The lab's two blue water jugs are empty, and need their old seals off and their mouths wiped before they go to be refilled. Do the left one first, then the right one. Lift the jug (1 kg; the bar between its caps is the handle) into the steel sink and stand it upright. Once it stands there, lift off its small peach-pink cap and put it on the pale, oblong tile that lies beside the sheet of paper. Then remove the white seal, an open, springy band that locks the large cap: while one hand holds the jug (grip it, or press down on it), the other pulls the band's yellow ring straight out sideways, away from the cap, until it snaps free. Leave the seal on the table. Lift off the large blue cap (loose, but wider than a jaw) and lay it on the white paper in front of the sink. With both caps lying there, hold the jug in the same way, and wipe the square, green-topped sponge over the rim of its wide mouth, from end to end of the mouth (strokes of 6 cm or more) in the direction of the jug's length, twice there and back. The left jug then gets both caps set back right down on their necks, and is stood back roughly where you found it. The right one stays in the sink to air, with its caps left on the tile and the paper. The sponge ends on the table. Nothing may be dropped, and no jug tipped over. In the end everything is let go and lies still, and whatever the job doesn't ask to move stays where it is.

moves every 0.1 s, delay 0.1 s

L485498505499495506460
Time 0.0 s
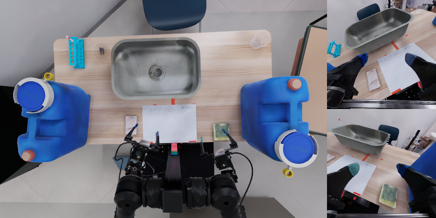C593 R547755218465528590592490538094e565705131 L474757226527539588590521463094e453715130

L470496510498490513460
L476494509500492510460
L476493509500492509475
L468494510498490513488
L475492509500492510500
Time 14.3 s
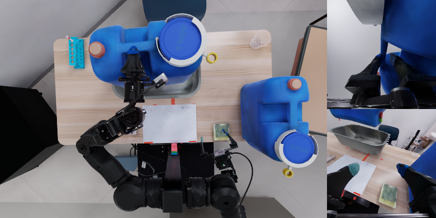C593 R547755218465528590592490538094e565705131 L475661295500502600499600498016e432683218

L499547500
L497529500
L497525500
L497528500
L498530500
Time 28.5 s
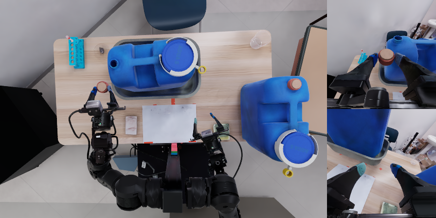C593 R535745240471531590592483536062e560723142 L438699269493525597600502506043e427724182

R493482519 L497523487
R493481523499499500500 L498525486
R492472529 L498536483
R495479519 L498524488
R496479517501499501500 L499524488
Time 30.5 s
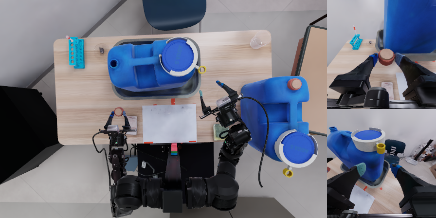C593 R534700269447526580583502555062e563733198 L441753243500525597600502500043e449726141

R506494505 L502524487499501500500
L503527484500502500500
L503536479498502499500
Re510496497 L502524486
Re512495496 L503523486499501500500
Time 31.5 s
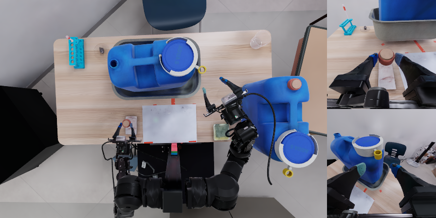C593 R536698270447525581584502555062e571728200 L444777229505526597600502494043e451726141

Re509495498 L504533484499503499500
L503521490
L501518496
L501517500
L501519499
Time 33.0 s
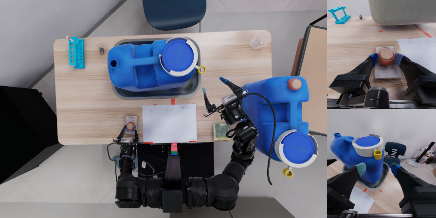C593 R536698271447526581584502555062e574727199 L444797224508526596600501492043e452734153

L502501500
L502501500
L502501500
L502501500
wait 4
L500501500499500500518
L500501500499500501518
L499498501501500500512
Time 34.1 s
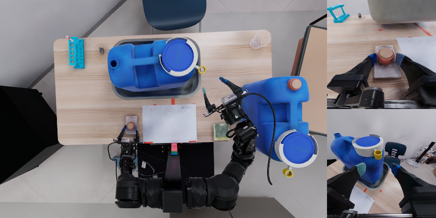C593 R536698270447525581584502555062e574727199 L445798224508528596600501491053e452735153

L498497501
L498498501
L498499500
hold
L499485496
L499469491
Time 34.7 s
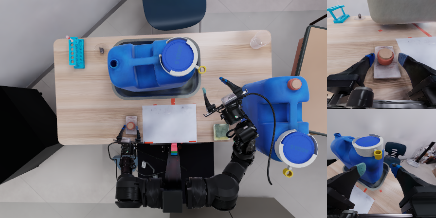C593 R536698270447525581584502555062e574727199 L446796224508527596600501491059e452733150

L500458495503502506500
L502455502504504511500
L506457513506505514500
L507459520507506517500
L509462523507506518500
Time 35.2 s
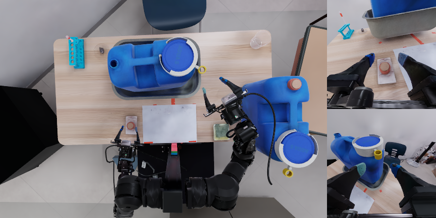C593 R536698270447525581584502555062e574727199 L448776227510523597597519486059e450725140

L510461524507506518500
L511460524507506517500
L511460525507506517500
L511460525507506517500
L512459525508506518500
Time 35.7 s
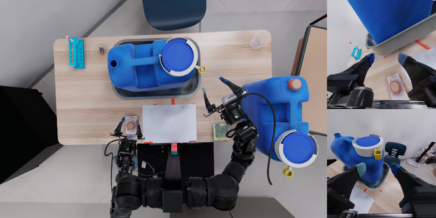C593 R536698270447525581584502555062e574727199 L453759238513519597585549479059e447724140

L513457525508506518500
L513457524508506517500
L514457524508506517500
L515458523508505517500
L516457522508505517500
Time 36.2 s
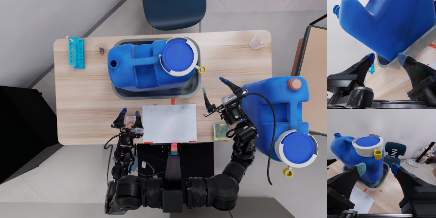C593 R536698270447525581584502555062e574727199 L458739250516513598563575479059e441725146

L516458521507505518500
L515458520508505518500
L514458520508505518500
L513461520507505518500
L513460521508504518500
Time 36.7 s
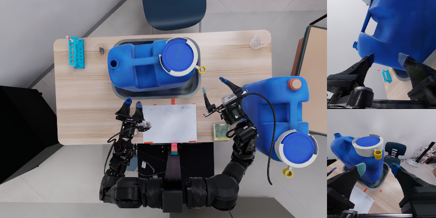C593 R536698270447525581584502555062e574727199 L464723259521511597538591482059e435728158

L513463523508504518500
L513464524508504518500
L511466526507504519500
L510468529506503519500
L504479519504501511500
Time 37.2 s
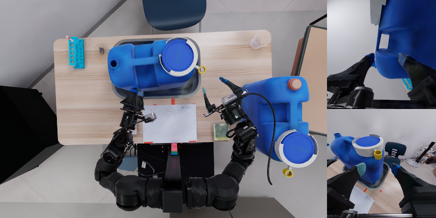C593 R536698270447526581584502555062e574727199 L471707271525509596506599489059e431728178

L501490507503500503500e495493511
Le495495501
L499502500
L498501501
hold
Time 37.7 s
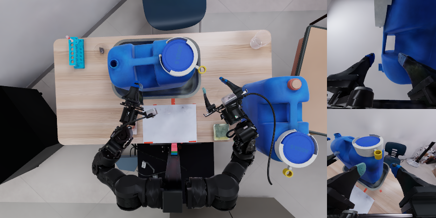C593 R536698270447526581584502555062e574727199 L471703274526507596499600492059e429726185

hold
hold
hold
R493504510 L500500500500500500494
R485508520 L500500500500500500494
R481509526 L500500500500500500488
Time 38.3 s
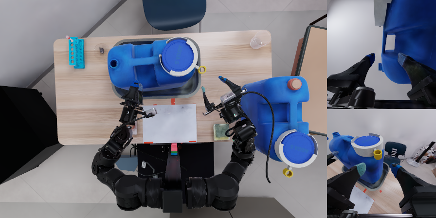C593 R534700273447526581584502554062e573727200 L471703274525507596499600493056e429725186

R482507526 L500500500500500500488e491490502
R486505522 L503501513499500500488e495491513
R489503518 L505502525500499502493
R493500511 L505501520
R497499504 L506501516
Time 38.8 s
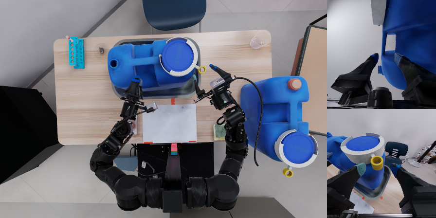C593 R527704283447527581584504554062e568727206 L471704281524508597498600492039e429723191

R499497501 L506500517e503495516
R499497501 L506500518e502494516
R499497501 L505500514
R499497500 L505500511
L505500509
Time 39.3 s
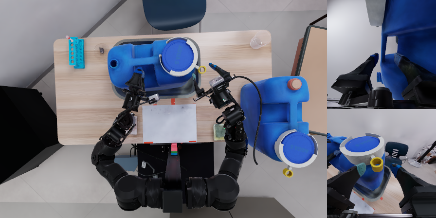C593 R527704284447526581584503554062e567727206 L473705288524509597497600492039e431722197

L504499508
L503499507
L504499507e499494507
L504499507e499494507
L502499505
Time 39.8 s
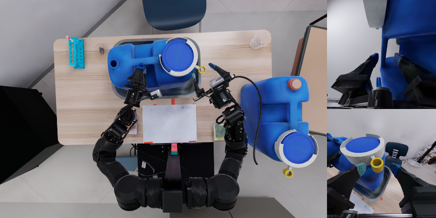C593 R527703284447526581584503554062e567727207 L475705291525508596498600492039e432721200

L500499503
hold
hold
hold
R500500500500500500460 L499499500500500499461
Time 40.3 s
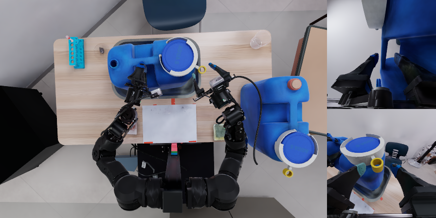C593 R527703284447526581584503554062e567727207 L475705292525509597497600492039e432721201

R500500500500500500460 L499500500500500499461
R500500500500500500460 L500499500500500499475
R500500500500500500470 L500498500501500500484
R500500500500500500473 L500498500501500500484
R500501500500500500473 L500498500501500499484
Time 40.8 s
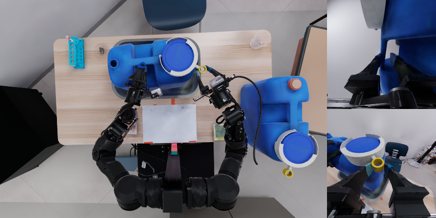C593 R527703284447526581584503554027e567727207 L475706292525509596498600491017e432721201

R500500500500500500473
L500502500
L500506500
R505500498 L500510500
R510500495 L500513500
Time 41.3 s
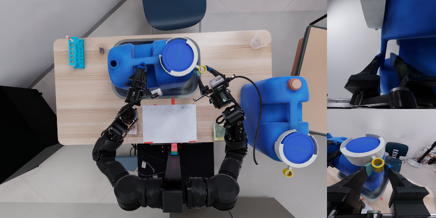C593 R527703284447526581584503554027e568727206 L475706292525507597499600493017e432721200

R518500489 L499510500
R526500486 L499509500497500501490
R530500485 L498509501496499501490
R531499485 L496509501497498501490
R531499487 L492509503497496501490
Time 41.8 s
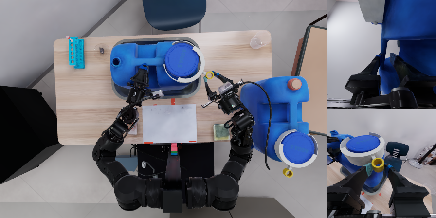C593 R535703277443525578581503558027e573727200 L479706291530504595499600496017e432721200

R530499491500504499490 L488509504497495501490
R524499492 L488509504497495502490
R514499495 L489509503497496502490
R513499496 L489509503497496502490
R512500496 L490509503497496502490
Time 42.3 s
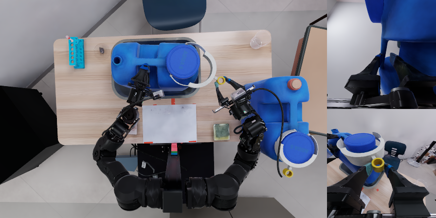C593 R544703274445526580583503556027e577726195 L478705291528504596501600496017e432721200

R512500495 L492510502497497502490
R510500496 L493510502497498502490
R509501496 L493510502497498502490
R509501496 L493510502497498503490
R509501496 L493510501497498503490
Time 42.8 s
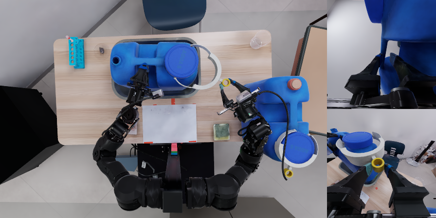C593 R548703272446526580583502556027e578726193 L478705292528504596501600496017e432721200

R507500498 L493510501497498502490
R505500499 L494510501497498502490
L496510501497498503490
R501502499 L498510500497499502490
R501502500 L499510500496500502490
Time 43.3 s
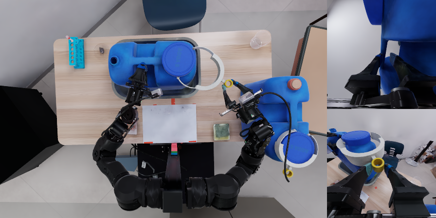C593 R550702271446525580583502555027e579726191 L476705292525503597501600496016e432721200

R501502500 L500510499496500502490
L500510499497500502490
L500510499497500502490
L500510499497500502490
L500510499497500502490
L500510500496500502490
L500510499496501502490
L500510499497500502490
L500510499497500501490
R512506492500505500490 L500510499497500501490
R524512485501511501490 L500510500497500502490
R529516481501514501490 L501510499496501502490
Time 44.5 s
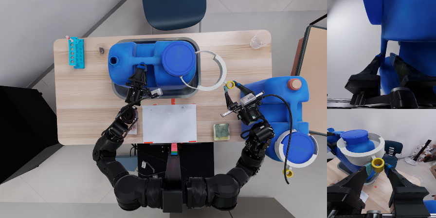C593 R554704269450526583586502551027e578727188 L475705292524503597500600497016e432721200

R522521485501515502490 L505510498496502501490
R517525489502516501490 L503509498496502501490
R509523491501512501490 L503509498497501501490
R504524495501511501490 L503508498497501500490
R502527500502512501490 L502508499497501500490
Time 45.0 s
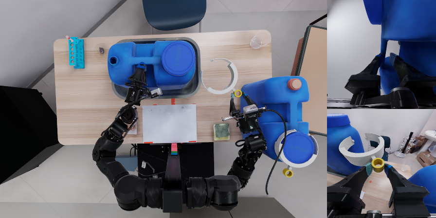C593 R563717264473526592596501528027e570734173 L475705292525504597499600496016e432721200

R499535500501512502490 L502508499497501500490
R497522500501506502490 L502508499497501500490
R499523502500506502490e488501490 L502508499497501500490
R503527504501508501490 L502508499497501500490
R501539504499509502490 L502508499497501500490
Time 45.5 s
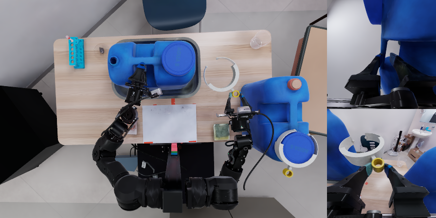C593 R564732264490525596599501510027e559737166 L475705292525504597499600496016e432721200

R501527503500507502490 L502508499497501500490
R502526504500506502490 L502508499497501500490
R505528506501507501490 L502508499497501500490
R505537506499508501490 L502508499497501500490
R502525505500505501490e500500502 L502508499497501500490
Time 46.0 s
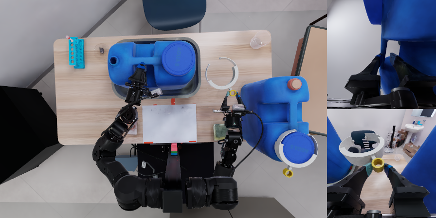C593 R566749265503527596600501497027e553738165 L475705292525504597499600496016e432721200

R502523506500504502490e503501504 L502508499497501500490
R503527507500504501490 L502508499497501500490
R505536507498506501490 L502508499497501500490
R502524506500504501490 L502508499497501500490
R500523506500502501490 L502508499497501500490
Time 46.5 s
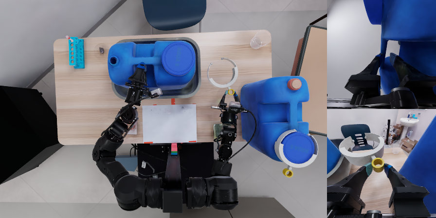C593 R568764267510531595599503489027e552738167 L475705292525504597499600496016e432721200

R501527508499502500490e505502512 L502508499497501500490
R501535508497503501490e505502515 L502508499497501500490
R500524506 L502508499497501500490
R500523506499501501490 L502508499497501500490
R499527507498500501490 L502508499497501500490
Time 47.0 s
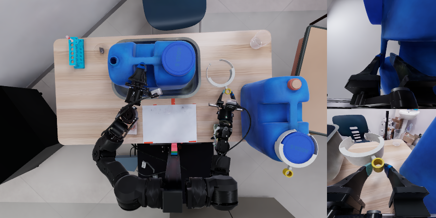C593 R568778269512534593599503486027e553739172 L475705292525504597499600496016e432721200

R498532506497500501490 L502508499497501500490
R498521505 L502508499497501500490
R498516505 L502508499497501500490
R498515505501499500490 L502508499497501500490
R498516504 L501508499497501500490
